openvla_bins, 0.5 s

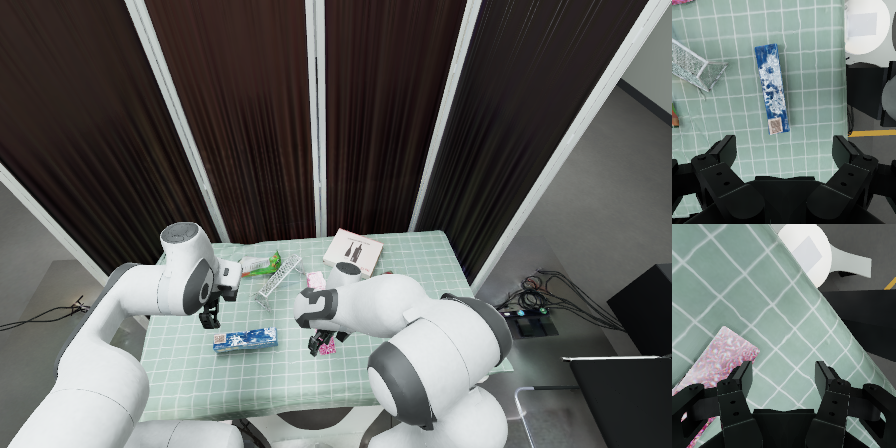R -49 386 1053, -25 82 51, -58 30 -76, 56. L -313 231 899, -2 66 75, -1 75 -66, 85. Camera 1136, 1 -65 -76

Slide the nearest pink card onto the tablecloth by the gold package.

127 129 129 127 129 130 168 128 128 128 128 128 128 255
